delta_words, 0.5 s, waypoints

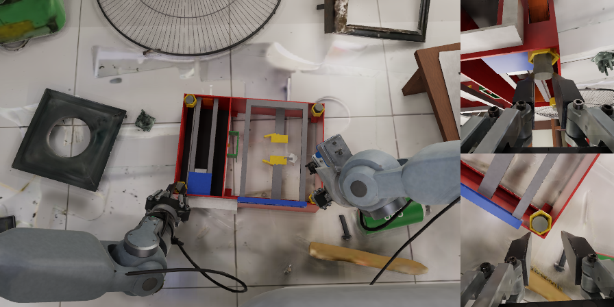R 200 1038 228, -6 99 13, 86 -1 50, 30. L -112 1065 254, 15 75 65, -97 -3 25, 17. Camera 1183, 0 96 30, 100 0 0

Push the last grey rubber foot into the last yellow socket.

R right 0 tipaway 0 open 1 L down 12 tipaway 0 close 17
